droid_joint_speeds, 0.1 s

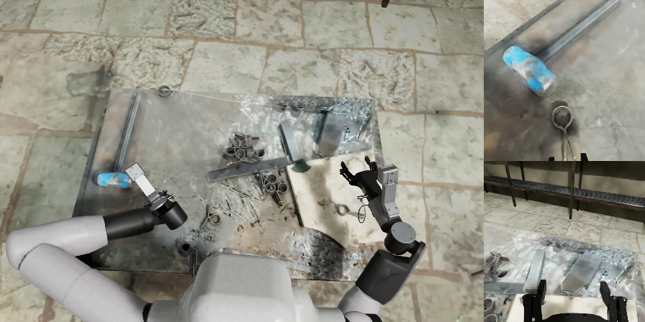R joints -5 11 35 -126 -2 47 51, 459 -323 234, 92 26 -29, 27 -96 1, 70. L joints -87 63 117 -126 -134 -28 79, 367 316 65, 40 37 -84, 69 -73 0, 35. Camera 46 22 1132, 41 0 -91, 5 -100 2

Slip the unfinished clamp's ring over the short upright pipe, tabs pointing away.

[0.00, 0.00, 0.00, 0.00, 0.00, 0.00, 0.00, 0.00, 0.09, -0.02, 0.05, 0.26, -0.02, 0.09, -0.26, 0.51]
